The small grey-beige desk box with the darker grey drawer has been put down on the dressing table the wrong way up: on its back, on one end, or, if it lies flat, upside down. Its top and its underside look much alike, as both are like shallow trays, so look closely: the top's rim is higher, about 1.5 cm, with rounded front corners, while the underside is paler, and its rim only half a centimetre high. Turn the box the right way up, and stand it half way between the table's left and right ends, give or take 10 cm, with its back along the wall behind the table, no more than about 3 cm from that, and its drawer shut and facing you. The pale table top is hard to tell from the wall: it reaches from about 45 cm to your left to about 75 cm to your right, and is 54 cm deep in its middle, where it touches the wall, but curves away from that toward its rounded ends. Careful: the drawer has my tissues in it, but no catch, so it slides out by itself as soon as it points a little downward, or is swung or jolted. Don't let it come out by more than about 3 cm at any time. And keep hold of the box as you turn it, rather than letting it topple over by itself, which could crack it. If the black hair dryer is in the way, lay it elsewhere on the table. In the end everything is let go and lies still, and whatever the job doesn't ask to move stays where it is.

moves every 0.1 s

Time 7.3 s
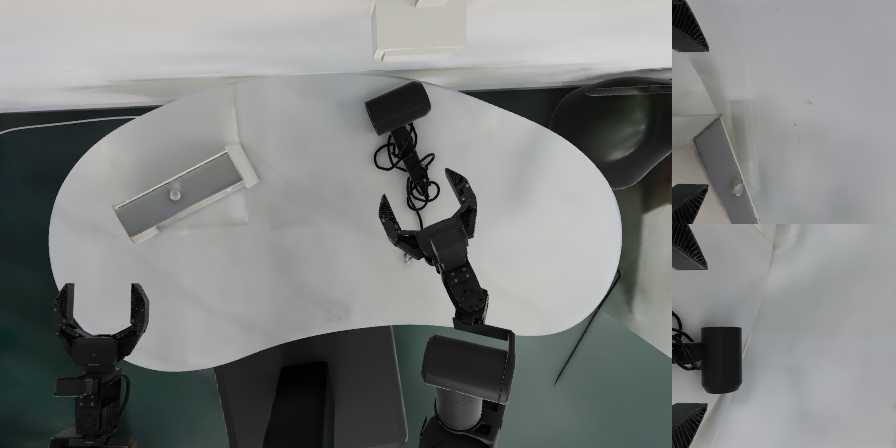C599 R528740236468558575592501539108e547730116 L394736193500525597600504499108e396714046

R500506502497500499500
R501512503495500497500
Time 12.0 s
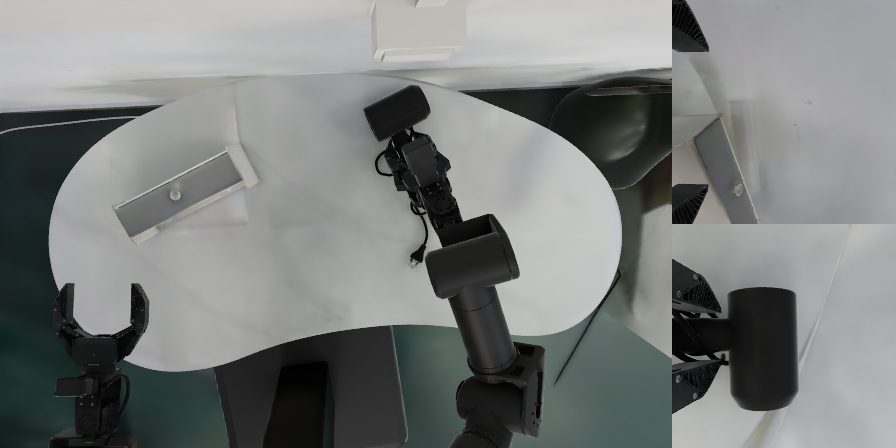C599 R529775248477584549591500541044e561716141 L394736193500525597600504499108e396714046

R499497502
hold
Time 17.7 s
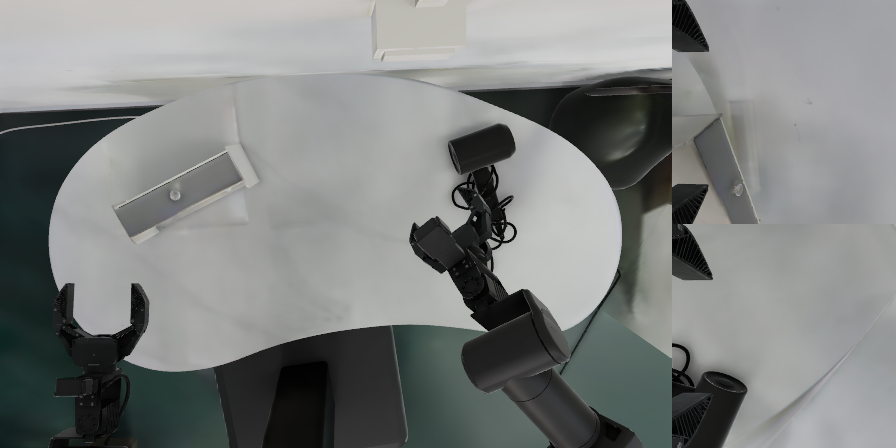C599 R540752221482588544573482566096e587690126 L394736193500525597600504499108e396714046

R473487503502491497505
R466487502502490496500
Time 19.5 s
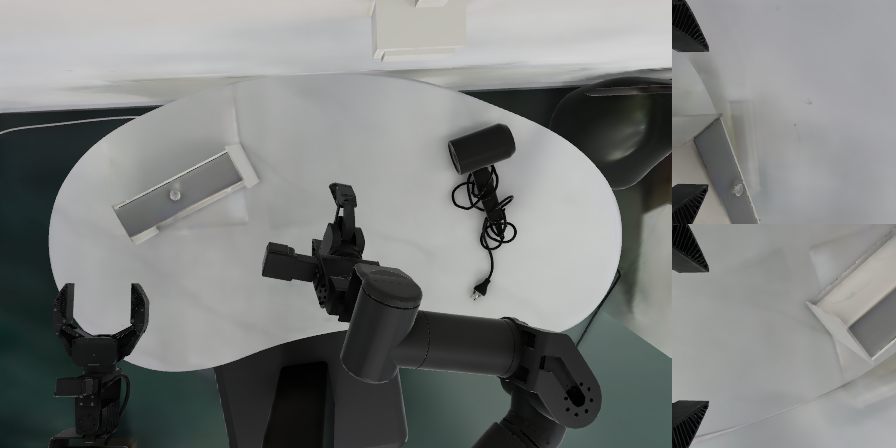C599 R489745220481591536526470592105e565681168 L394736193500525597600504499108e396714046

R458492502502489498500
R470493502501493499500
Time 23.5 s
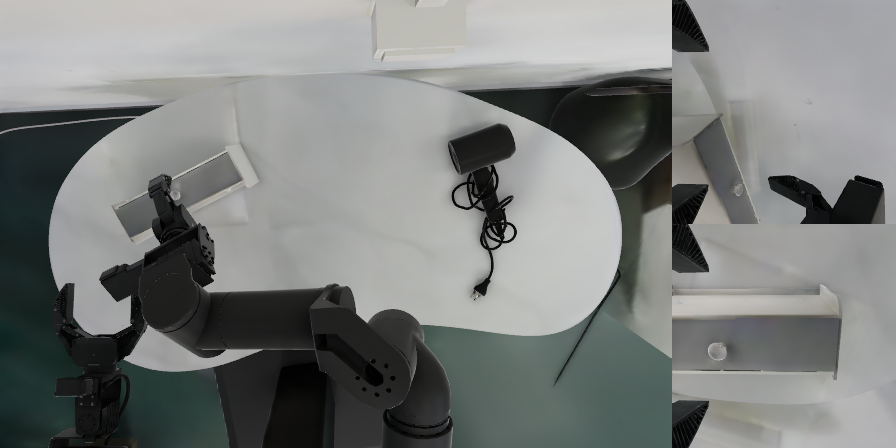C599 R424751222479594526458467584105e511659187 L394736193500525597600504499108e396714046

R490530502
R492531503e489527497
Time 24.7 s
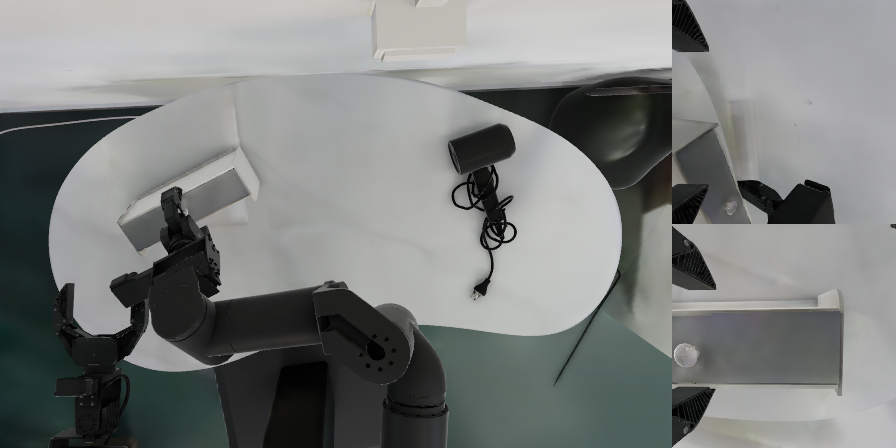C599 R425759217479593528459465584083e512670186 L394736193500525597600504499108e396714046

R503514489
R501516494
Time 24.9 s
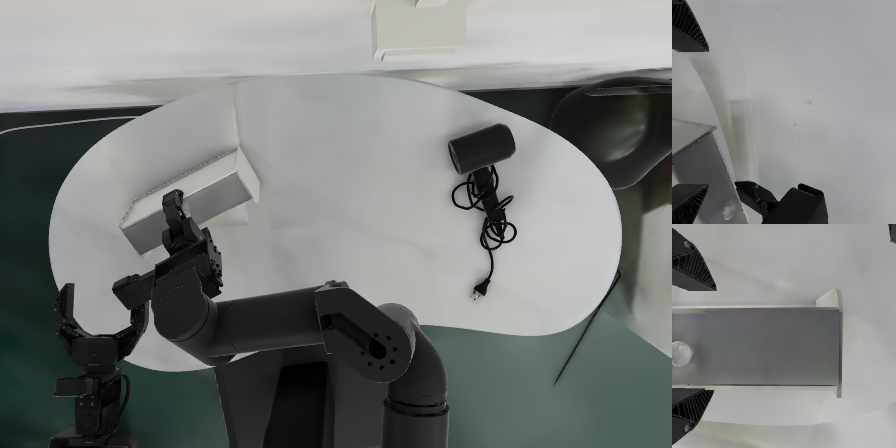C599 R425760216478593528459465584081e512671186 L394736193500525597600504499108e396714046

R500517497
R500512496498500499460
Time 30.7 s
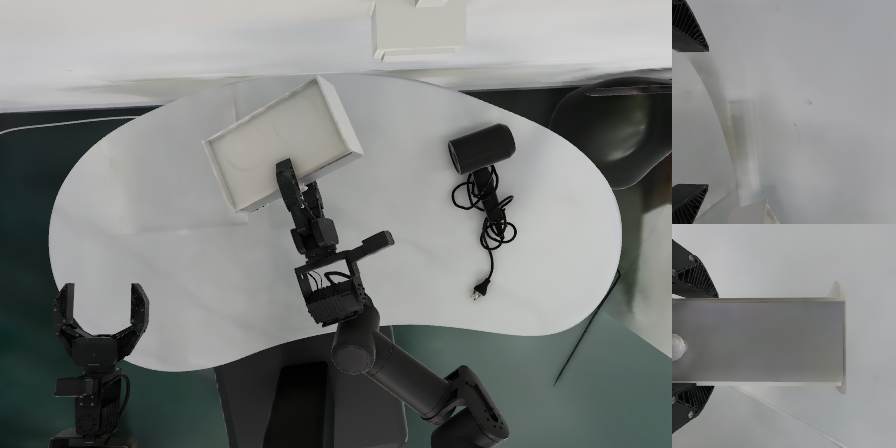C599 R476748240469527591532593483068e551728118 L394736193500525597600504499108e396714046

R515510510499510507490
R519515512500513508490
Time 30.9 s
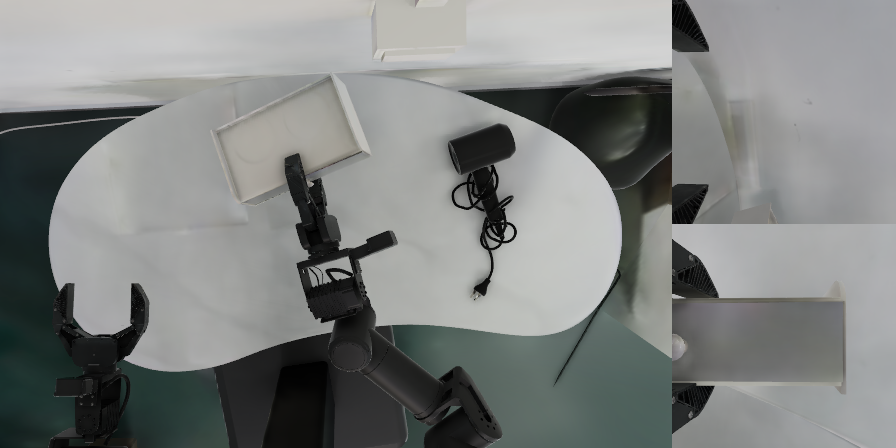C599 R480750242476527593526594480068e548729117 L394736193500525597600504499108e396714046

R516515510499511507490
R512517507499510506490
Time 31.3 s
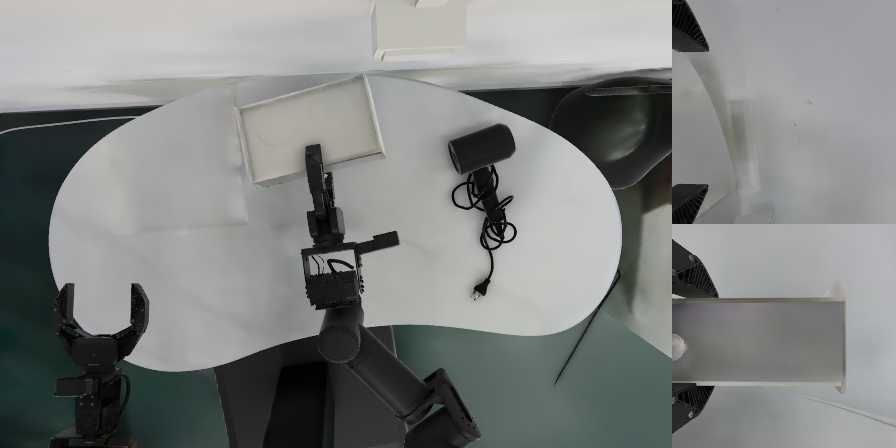C599 R487759246488527596515596475068e540732115 L394736193500525597600504499108e396714046

R507512505500507505490
R505509505501506504490
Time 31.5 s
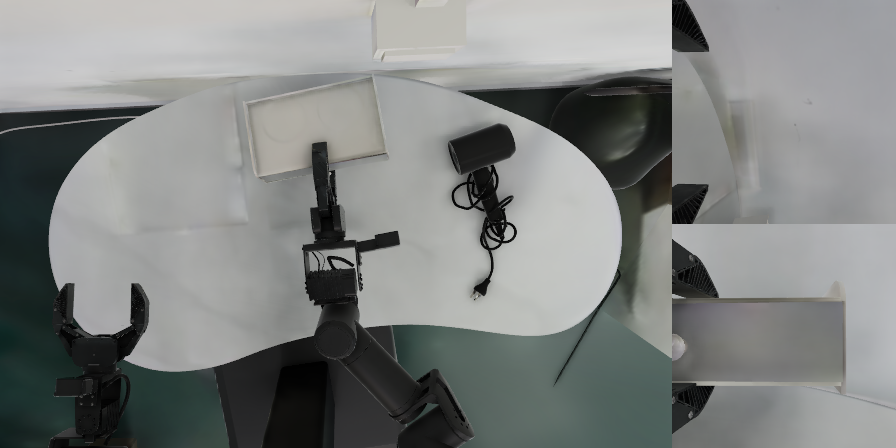C599 R489762246492527596511596474068e537733115 L394736193500525597600504499108e396714046

R503507504501506504490
R502505504501506504490
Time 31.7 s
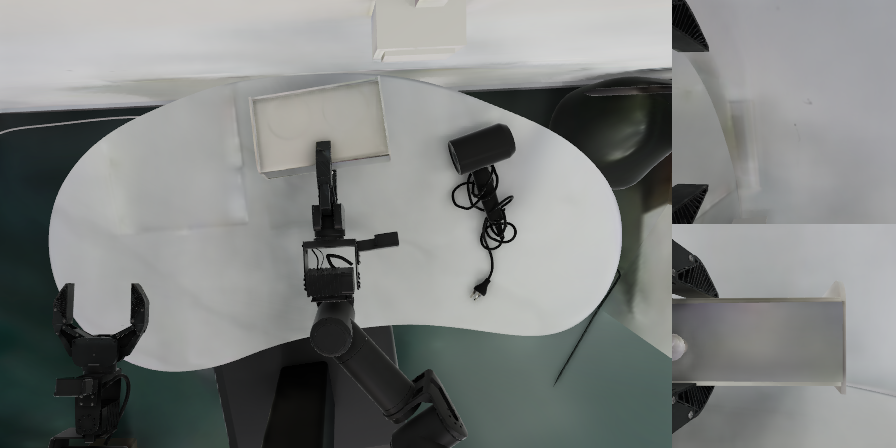C599 R491764247496527596508596473068e534734115 L394736193500525597600504499108e396714046

R500502504502504503490e496500509
R499501504502503503490e500499511
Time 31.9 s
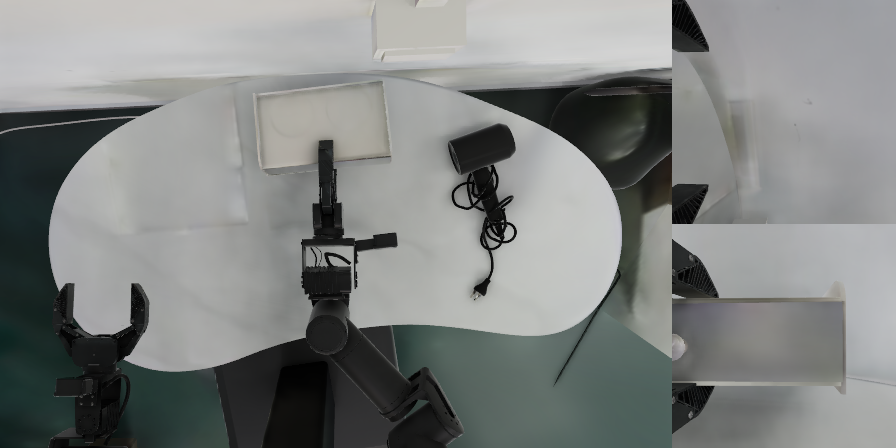C599 R491766247499527596505596473068e533734116 L394736193500525597600504499108e396714046

R499500504502503502490
R499500504502503502490
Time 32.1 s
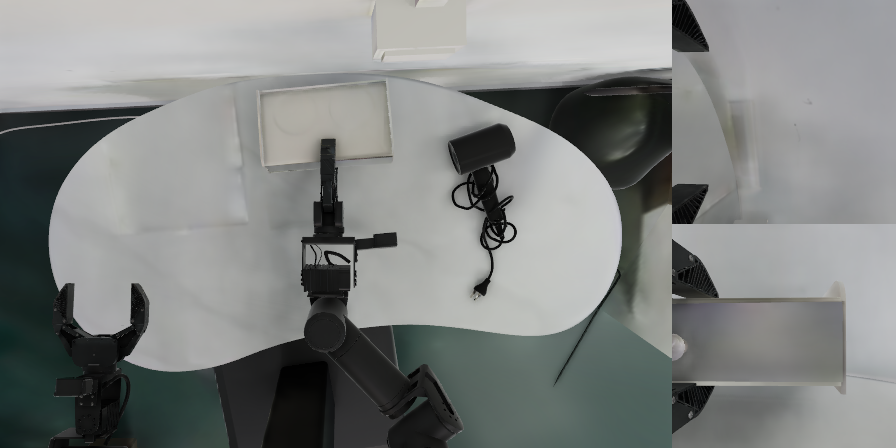C599 R492767248501527596504596473068e532734117 L394736193500525597600504499108e396714046

R499501503501503502490
R499498502e502499509
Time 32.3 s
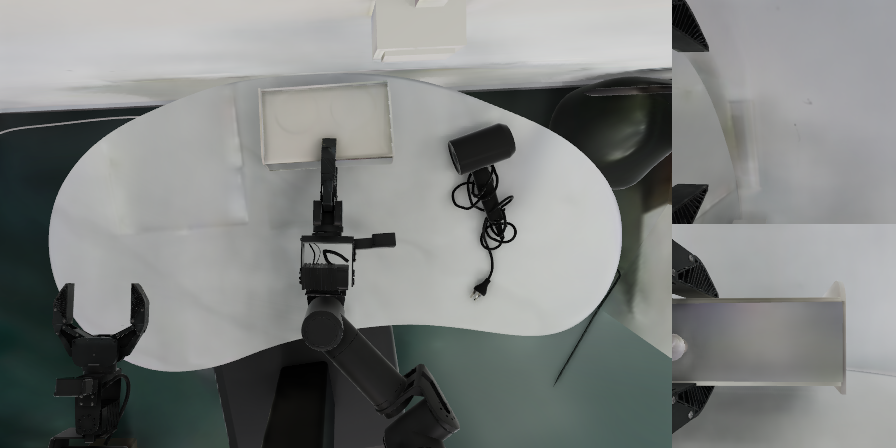C599 R493769248503528596502596472068e532734118 L394736193500525597600504499108e396714046

R497496502e505498509
R495493503
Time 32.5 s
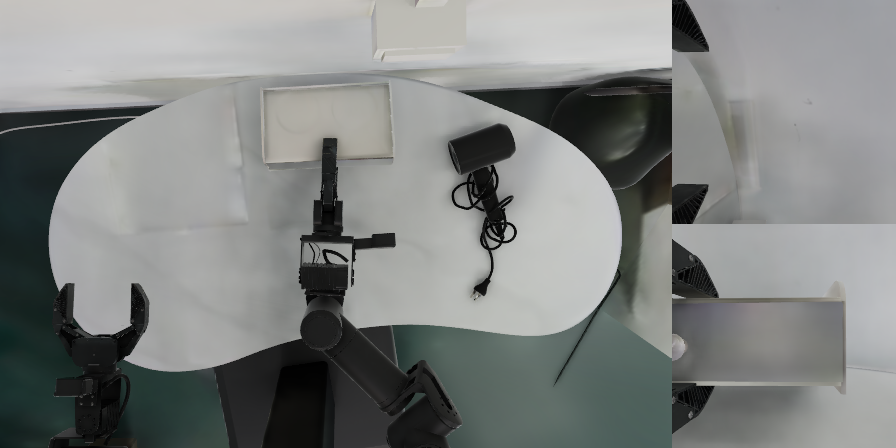C599 R493769248503528596502596472068e532734119 L394736193500525597600504499108e396714046

R496493502
R498495501
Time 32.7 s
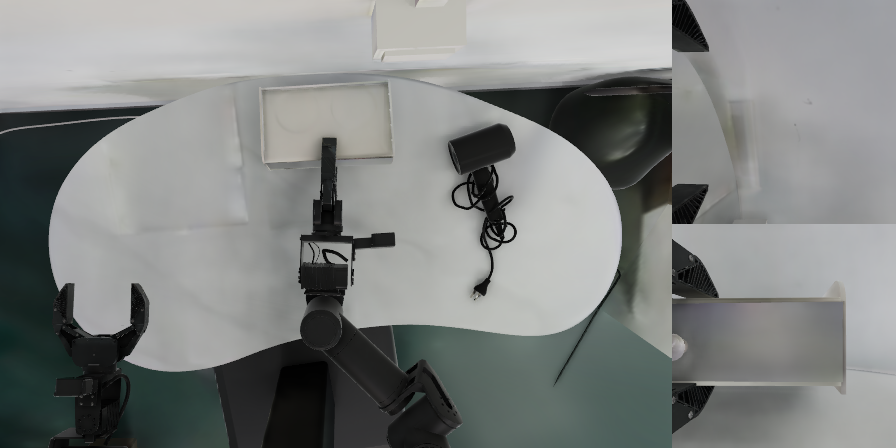C599 R492768248503527596502596473068e533734119 L394736193500525597600504499108e396714046

R497495501
R497496501
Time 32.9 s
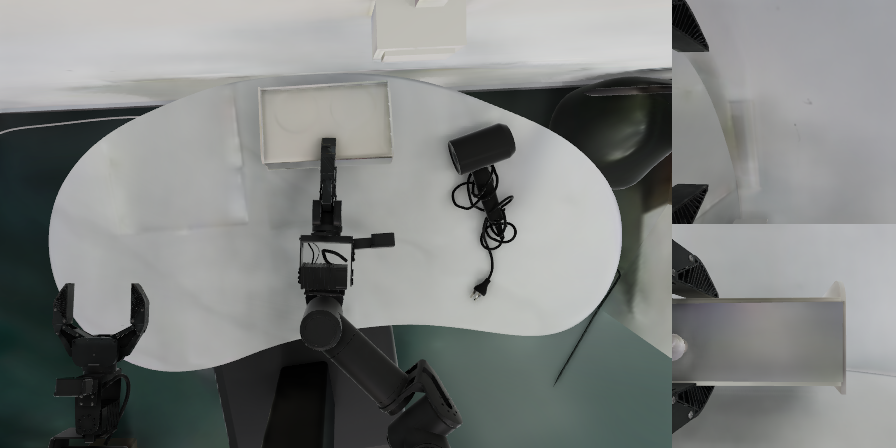C599 R492768248502527596502596473068e533734120 L394736193500525597600504499108e396714046

R498497501
R499498501
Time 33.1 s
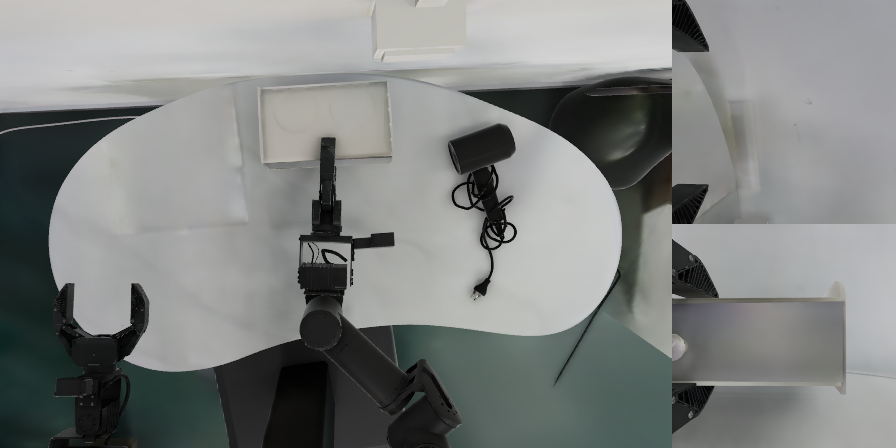C599 R492767248502526596502596474068e533734120 L394736193500525597600504499108e396714046

hold
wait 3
R500505502
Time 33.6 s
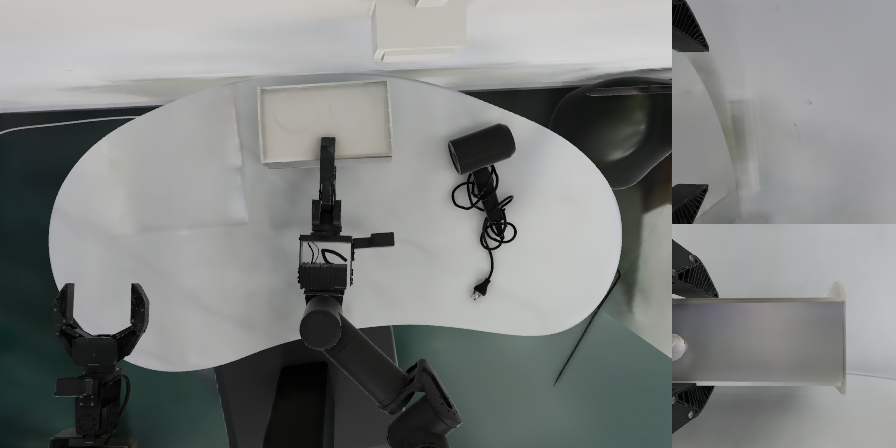C599 R492767248502526597502597474068e532734120 L394736193500525597600504499108e396714046

R501510504
R502515504500501500490
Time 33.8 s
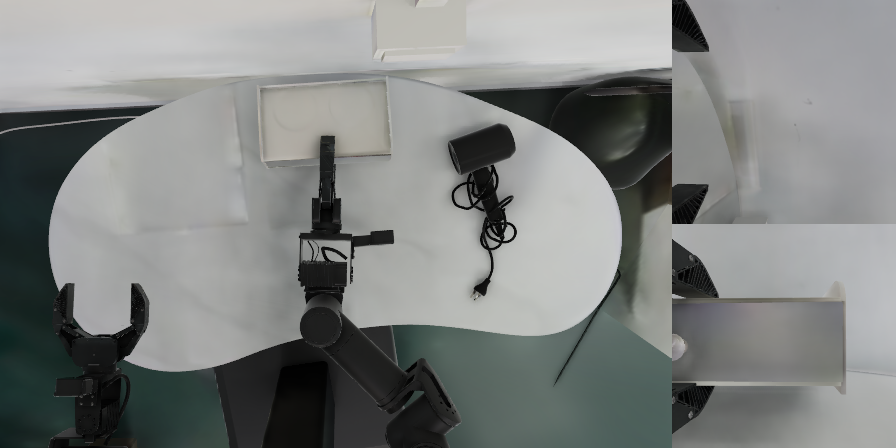C599 R492769249502525597501597475068e532734120 L394736193500525597600504499108e396714046

R503515503
R501513502e501499509
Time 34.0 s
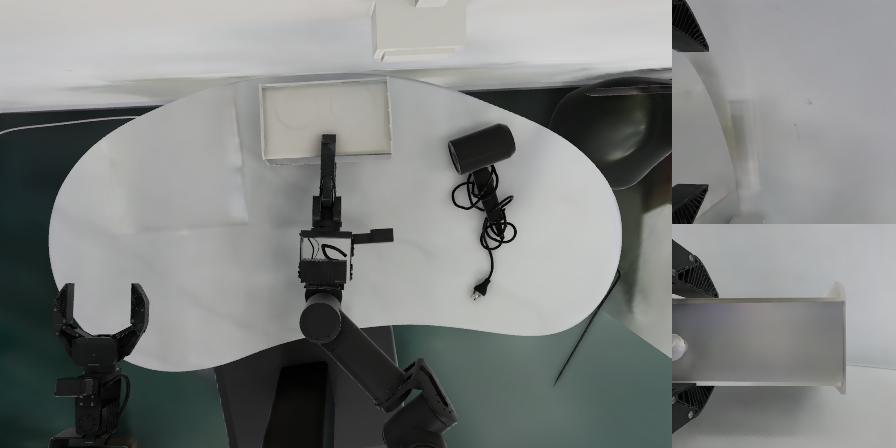C599 R492772250503526597500597474068e531734121 L394736193500525597600504499108e396714046

R501510501e504498510
R500505499498499499514
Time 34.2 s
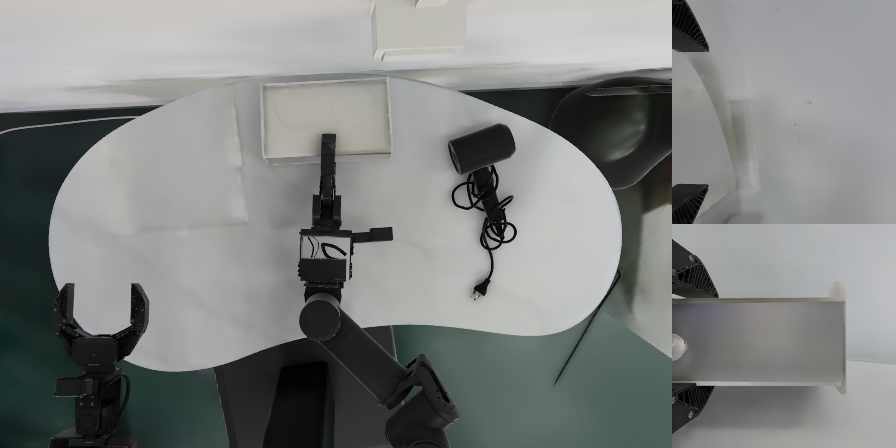C599 R492773250503526597501597474068e532733123 L394736193500525597600504499108e396714046

R499504495496498499514
R498506490494496500525
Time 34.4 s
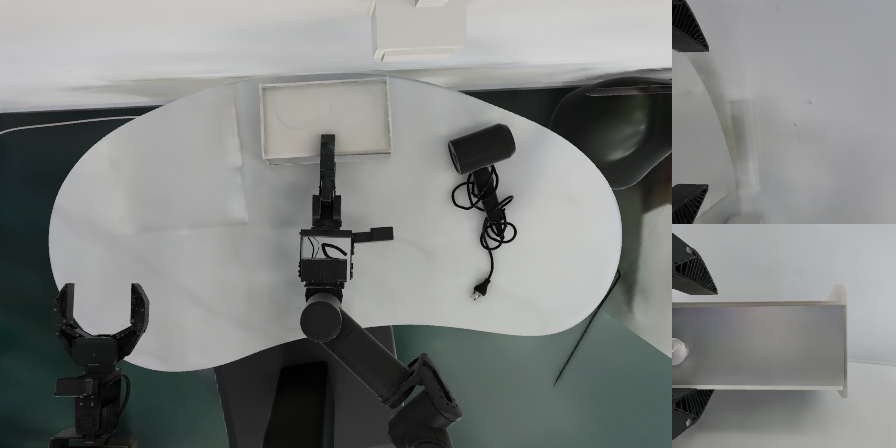C599 R491772250501527596501596473079e534733123 L394736193500525597600504499108e396714046

R498511486491494501518
R500514484492495501516e520496498
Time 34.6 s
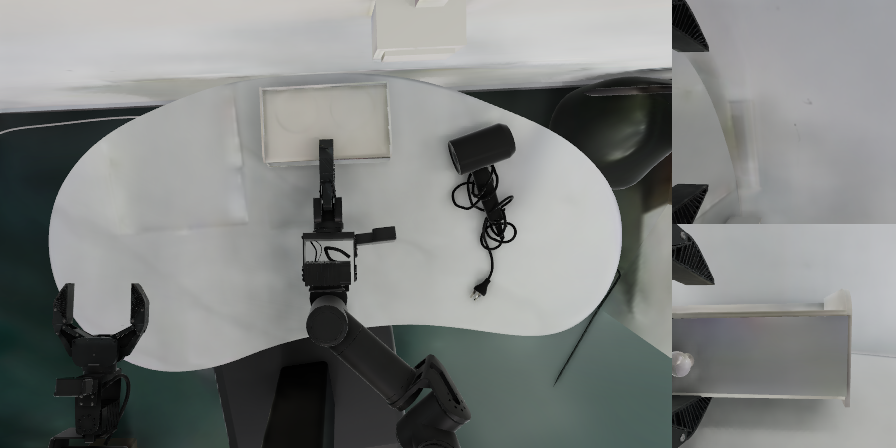C599 R491773247497532595501595468092e537732122 L394736193500525597600504499108e396714046

R502511485495497500509e515496497
R501510489496499499500
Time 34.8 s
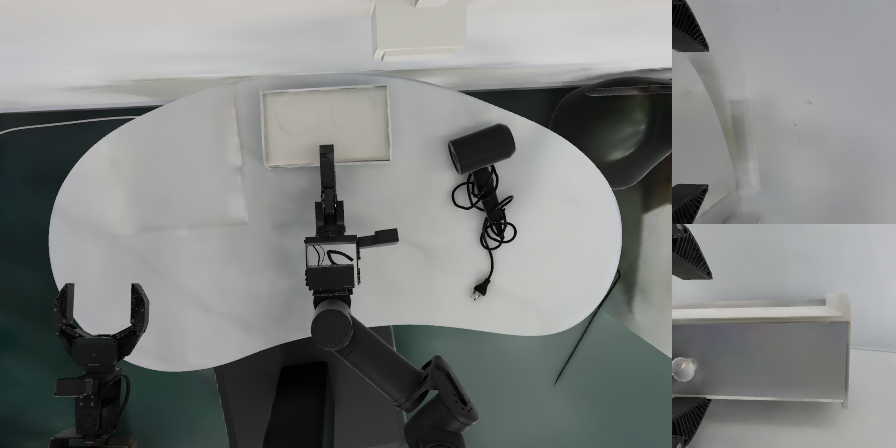C599 R491774246495534594501594466098e540732122 L394736193500525597600504499108e396714046

R502509489497500499500
R502508488
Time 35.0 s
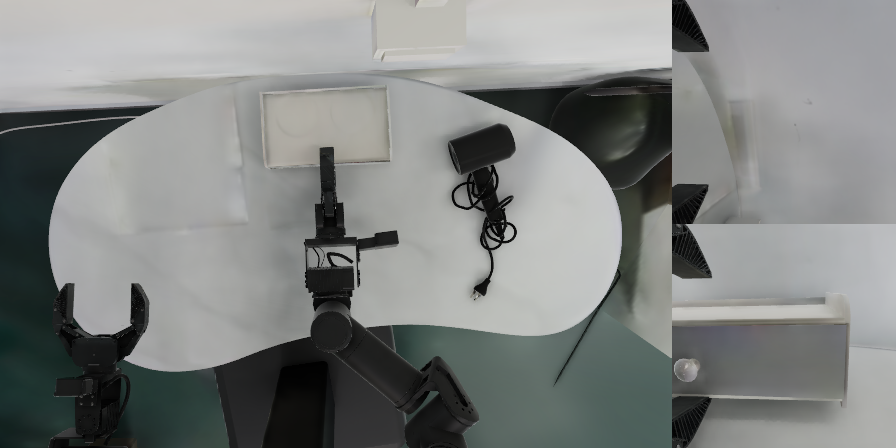C599 R491774244496534594501594466098e540732121 L394736193500525597600504499108e396714046

R502508487
R502508489
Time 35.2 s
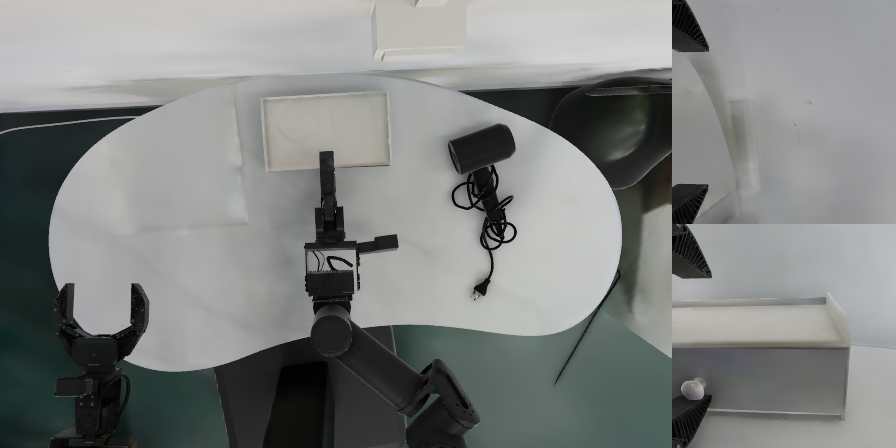C599 R491774243495534594501594466098e540732120 L394736193500525597600504499108e396714046

R502509490
R503510489
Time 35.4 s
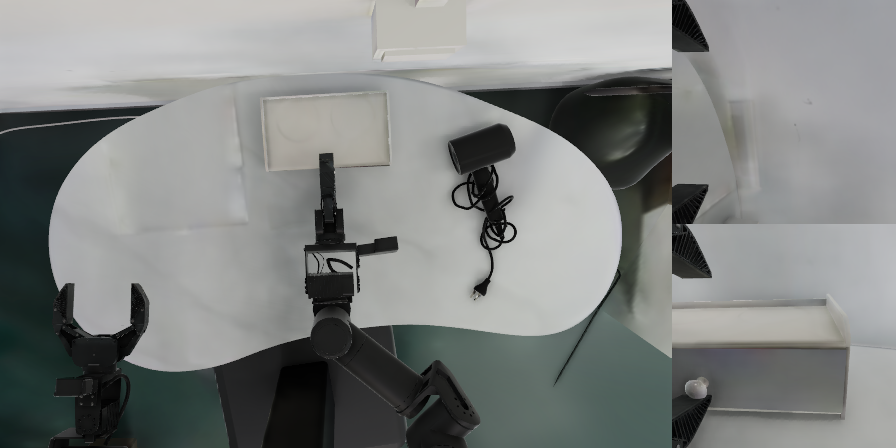C599 R491773242495534594501594466099e541732119 L394736193500525597600504499108e396714046

R503510489
R503510492
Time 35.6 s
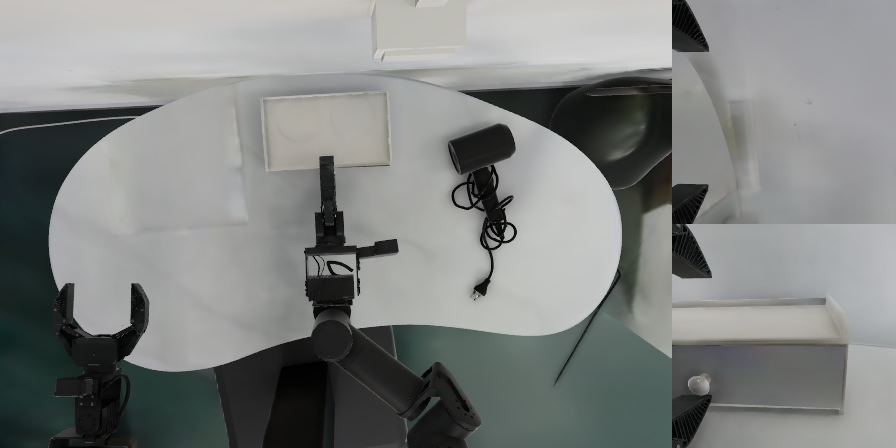C599 R491773241495534594501594466099e541732119 L394736193500525597600504499108e396714046

R502510494
R502510495
R502510495
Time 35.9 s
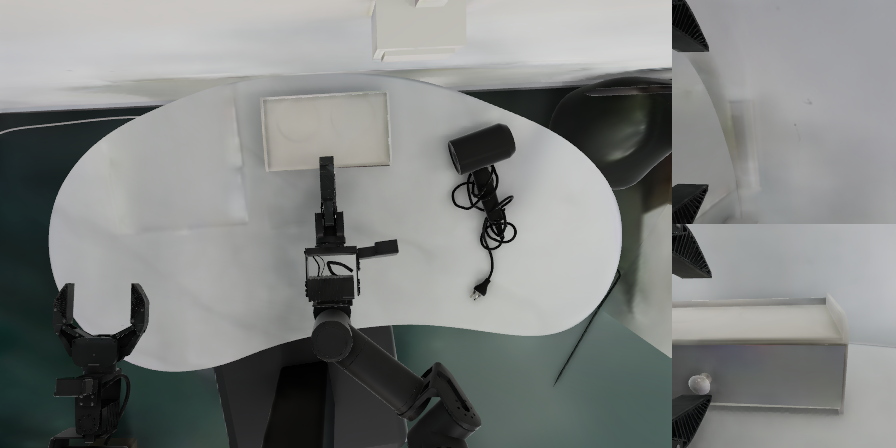C599 R491773241495534594501594466099e541732118 L394736193500525597600504499108e396714046

R502510495
R502508496
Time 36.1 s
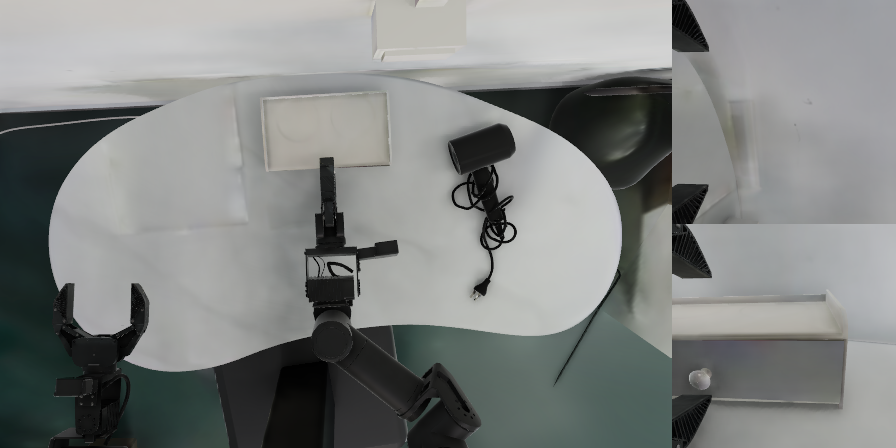C599 R491774240495534594501594466099e541732118 L394736193500525597600504499108e396714046

R502506497
R502506497
R501505497
R501505497
R501505498
R501505498
R501505498
R501505498
R501505498
R501505498
R501505498
R502503499500500500500
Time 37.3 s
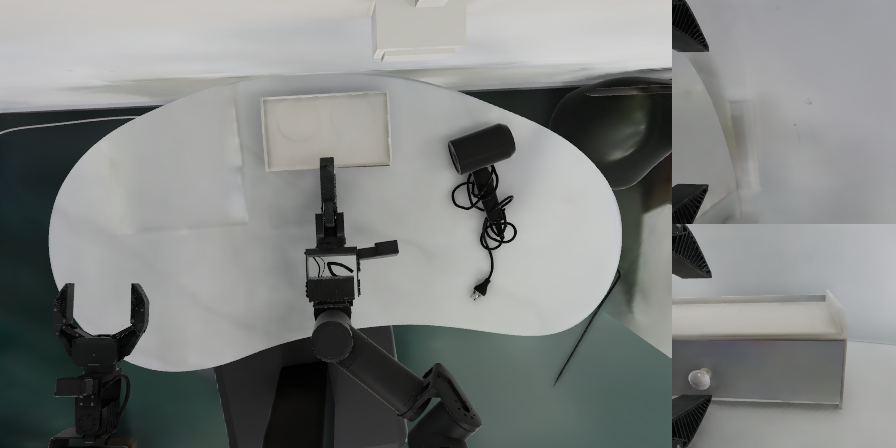C599 R491774240495534594502594466098e541732118 L394736193500525597600504499108e396714046

R502500500501500500500
R503498502502500500500
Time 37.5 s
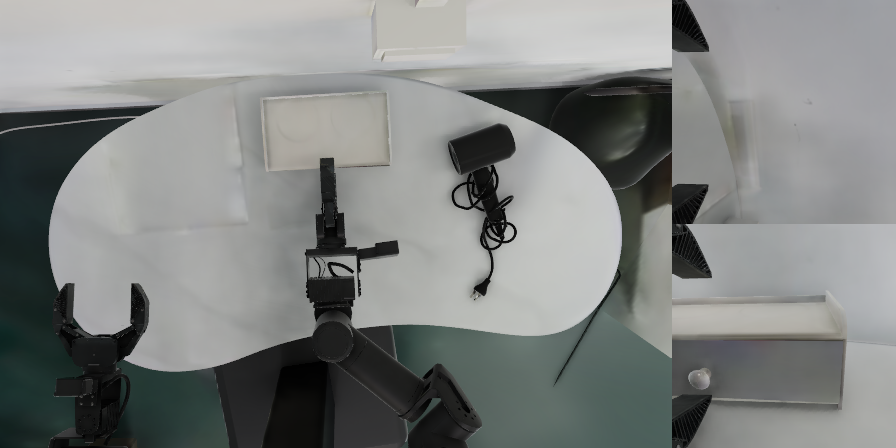C599 R491774240495533594502594467098e541732118 L394736193500525597600504499108e396714046

R503495505504500500500
R502495509
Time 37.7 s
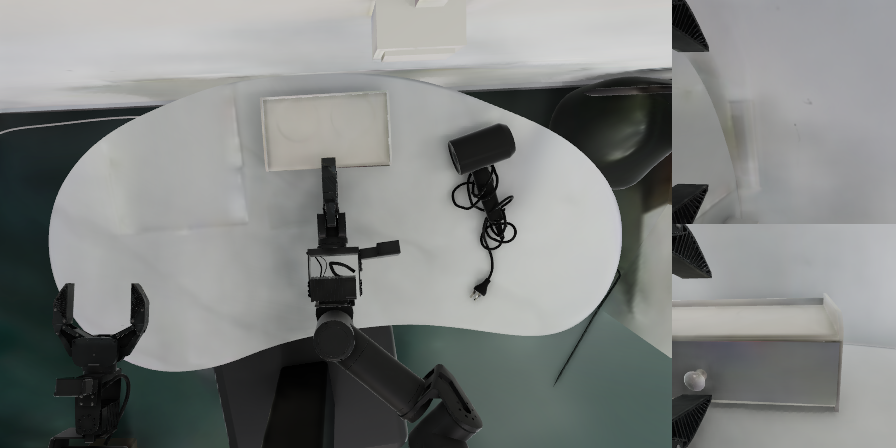C599 R492774241495532595502595468098e542732118 L394736193500525597600504499108e396714046

R500495512
R499495515
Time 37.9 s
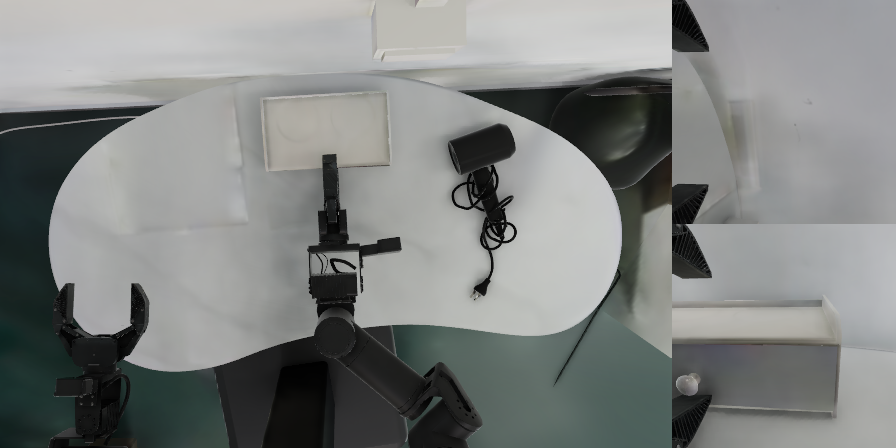C599 R492774243495531595502595469099e541732119 L394736193500525597600504499108e396714046

R497495516
R497494516
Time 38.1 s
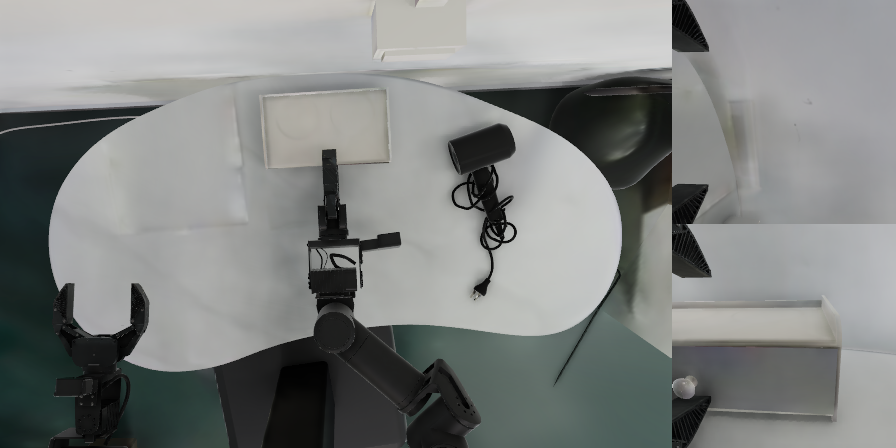C599 R492774245495531595502595469100e541732121 L394736193500525597600504499108e396714046

R497494515
R498494512
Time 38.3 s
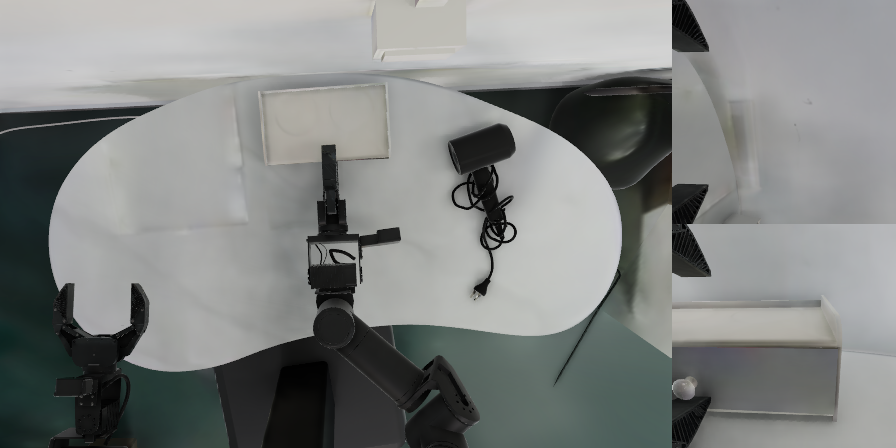C599 R492774247495532595502595468100e540732122 L394736193500525597600504499108e396714046

R498494511
R498494511
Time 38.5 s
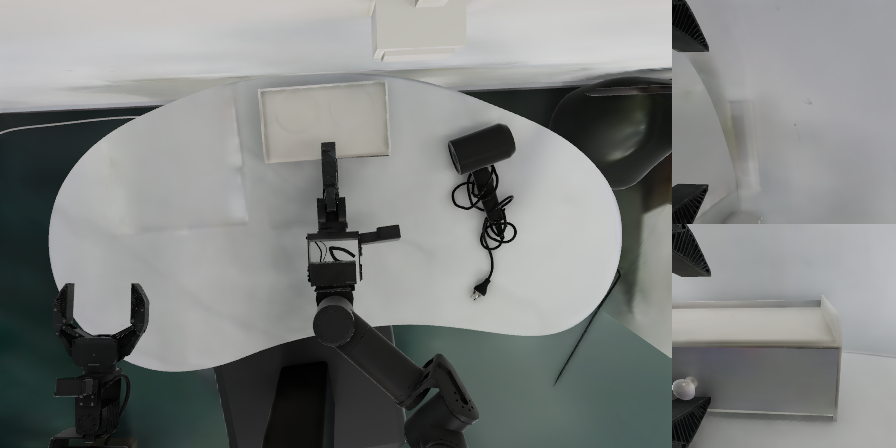C599 R492774248495532595502595468100e540732123 L394736193500525597600504499108e396714046

R498494512
R499494510
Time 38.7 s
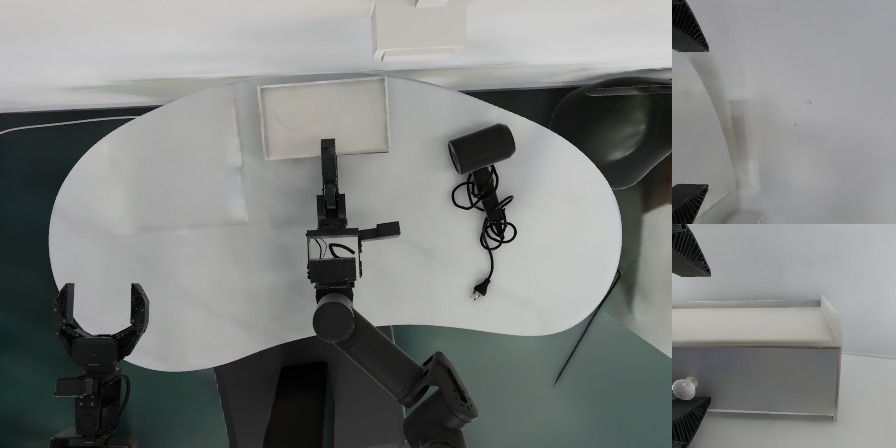C599 R491774249495532595502595468100e539732124 L394736193500525597600504499108e396714046

R499493510
R498493511
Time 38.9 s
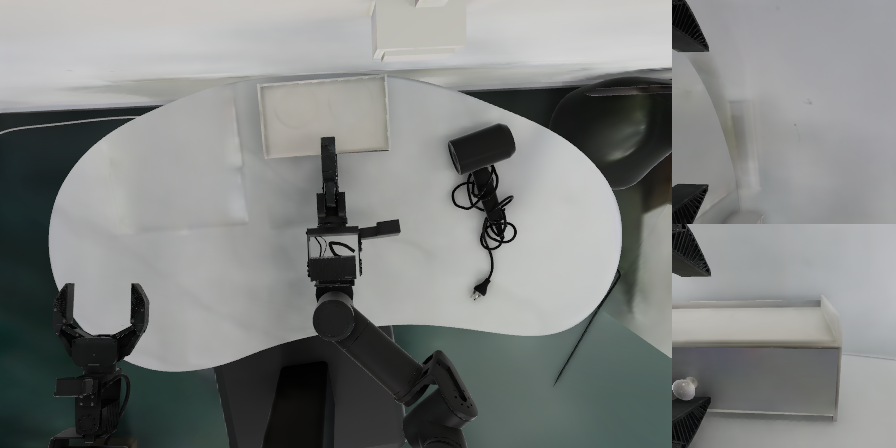C599 R491774250495532595502595468101e539731125 L394736193500525597600504499108e396714046

R499493509
R499493506
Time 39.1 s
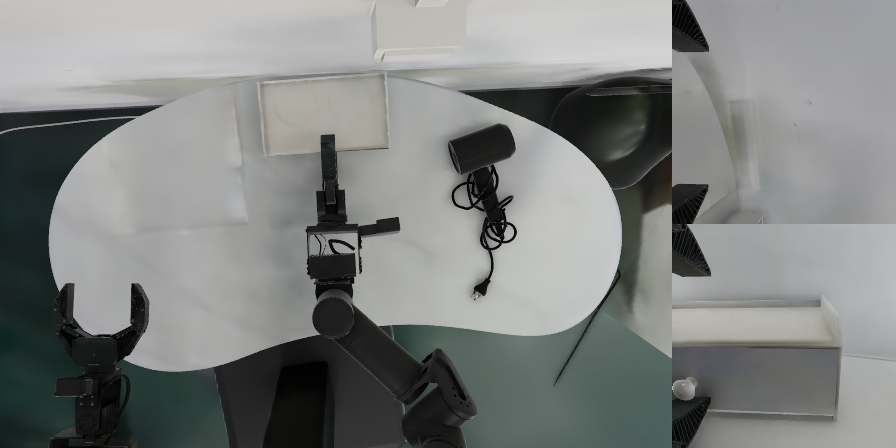C599 R491774251495532595502595468101e539731125 L394736193500525597600504499108e396714046

R499493505
R499493505
R499493505
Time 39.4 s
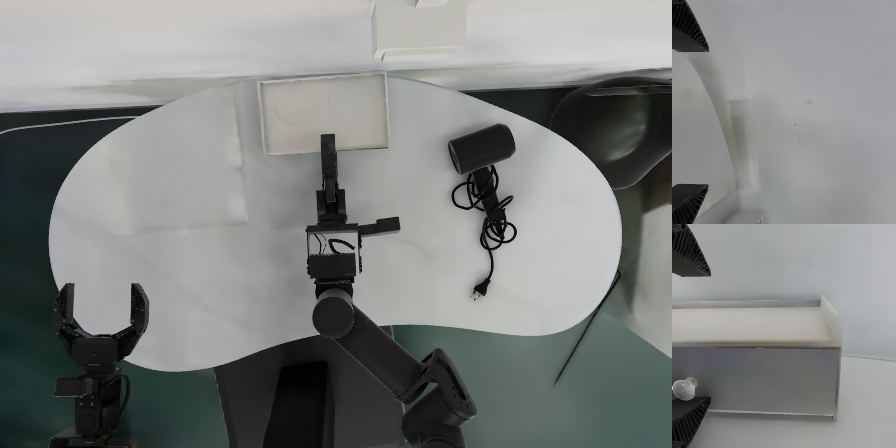C599 R491774251495532595502595468101e538731126 L394736193500525597600504499108e396714046

R499494504
R499495503
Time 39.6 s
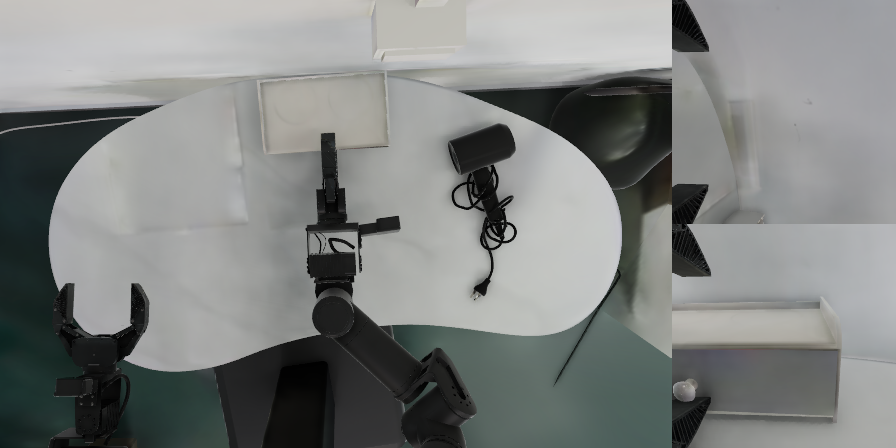C599 R491773252495532595502595469101e538731126 L394736193500525597600504499108e396714046

R499496502
R499497501
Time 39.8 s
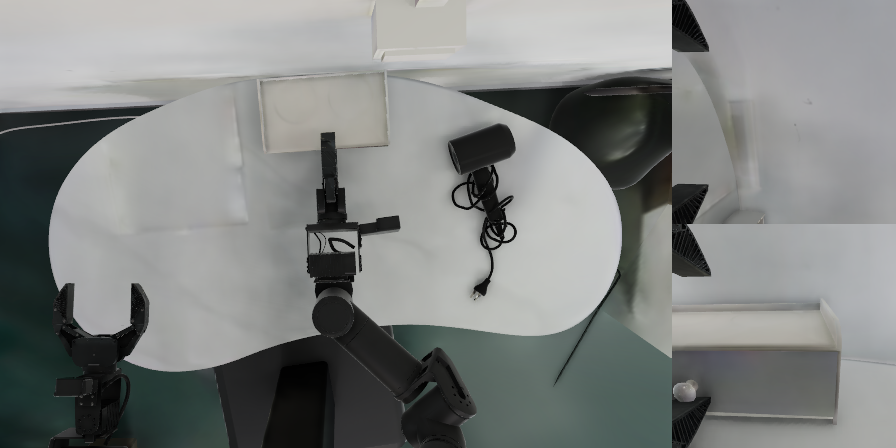C599 R491773252495531595502595469101e538731126 L394736193500525597600504499108e396714046

R499498501
hold
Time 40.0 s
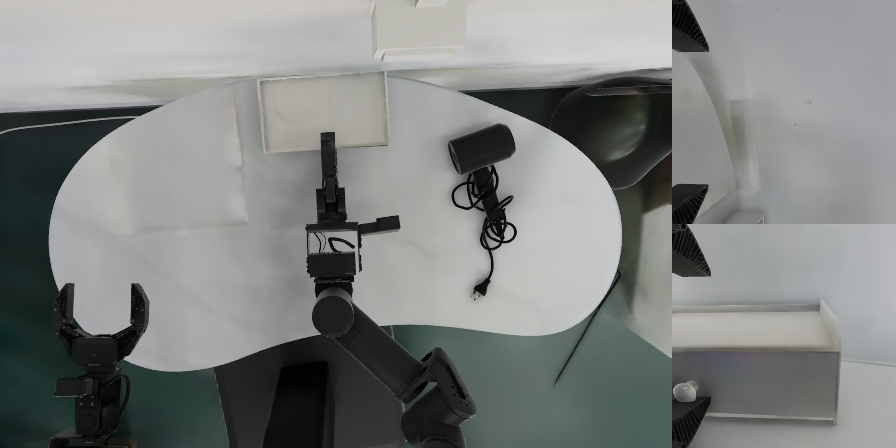C599 R491772252495531595502595469101e538731126 L394736193500525597600504499108e396714046

hold
hold
R500500496
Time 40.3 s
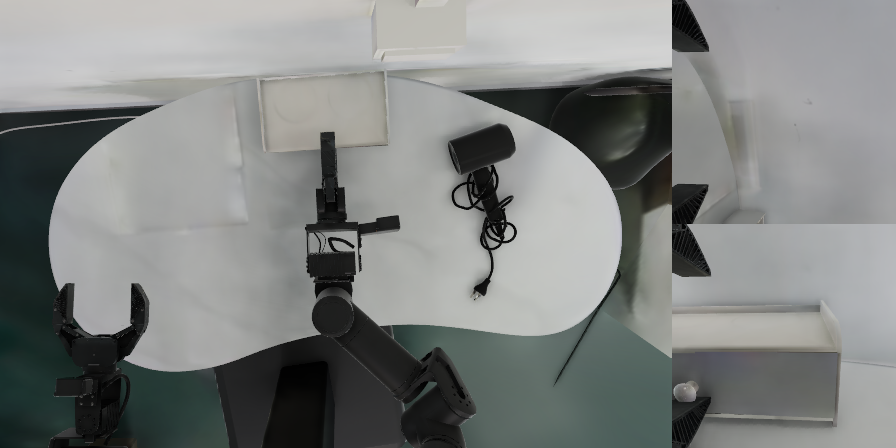C599 R491772252495531595502595470101e538731126 L394736193500525597600504499108e396714046

R501501492
R502503483
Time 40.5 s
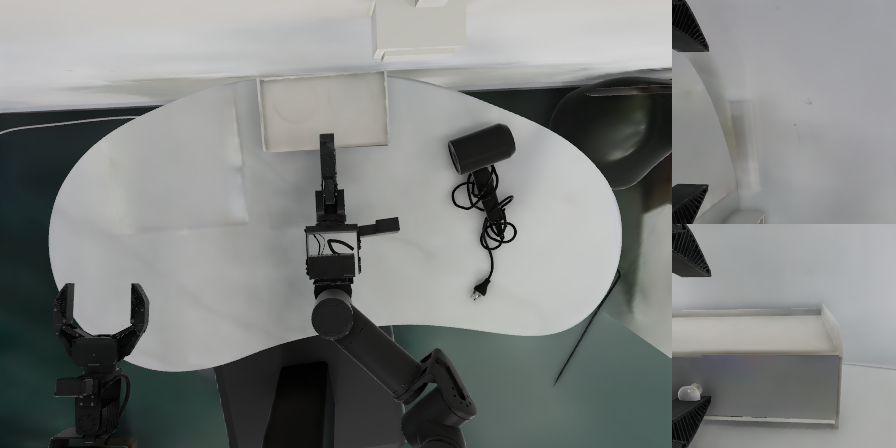C599 R491771251495530595501596470100e539732125 L394736193500525597600504499108e396714046

R503506475
R502503469
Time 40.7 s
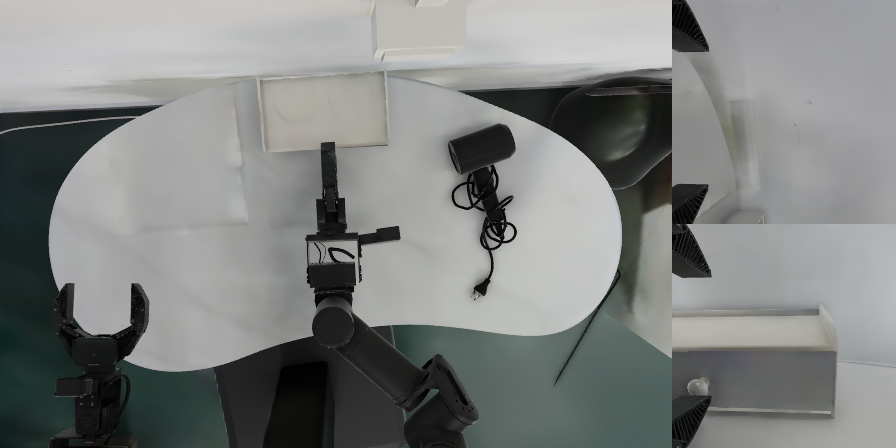C599 R491770247496529596501596471099e540732122 L394736193500525597600504499108e396714046

R502499468
R502501478
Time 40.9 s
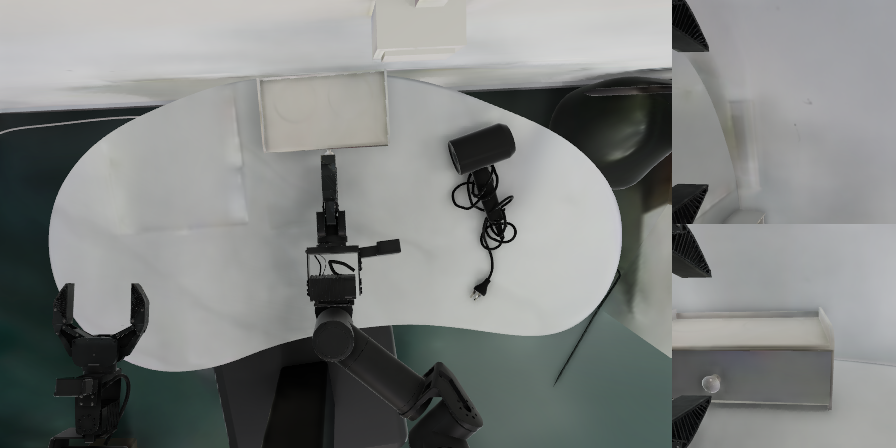C599 R491769242495529596501596471099e542731118 L394736193500525597600504499108e396714046

R502495478498500500508
R503485474498500500508
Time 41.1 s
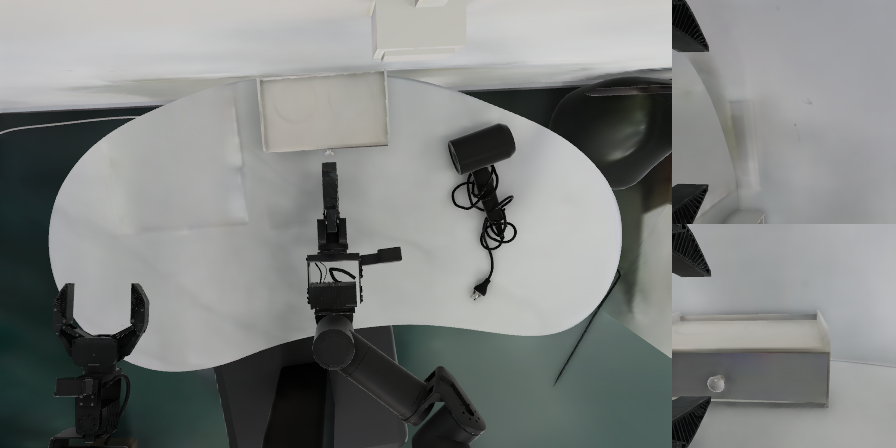C599 R492766238496529596501596471102e544731116 L394736193500525597600504499108e396714046

R501487476498499500508
R501493482
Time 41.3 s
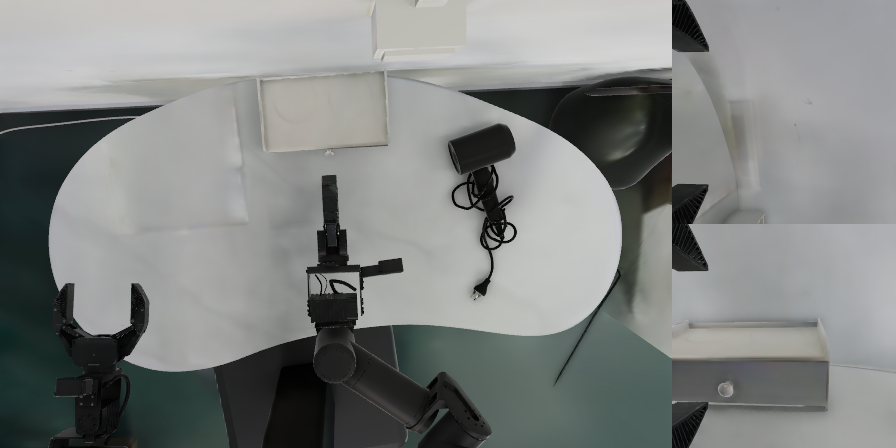C599 R492762234495529595501596471107e546730114 L394736193500525597600504499108e396714046

R501499489
R500504493
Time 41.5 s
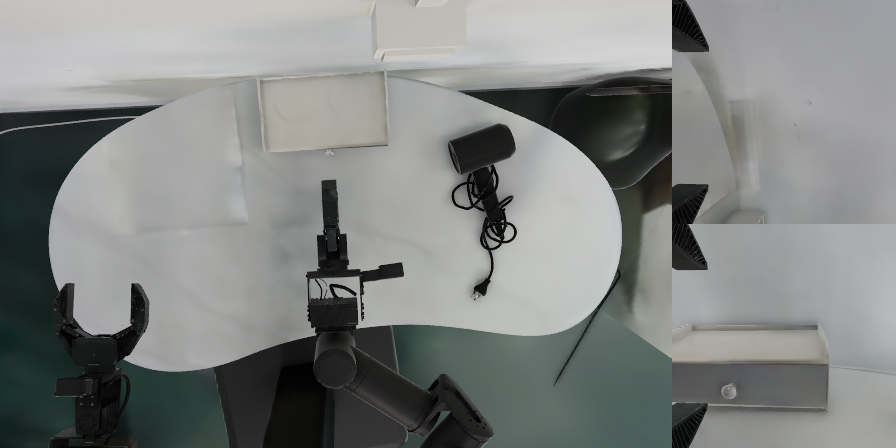C599 R492761233495529595501596471108e547730113 L394736193500525597600504499108e396714046

R501506496
R501506496
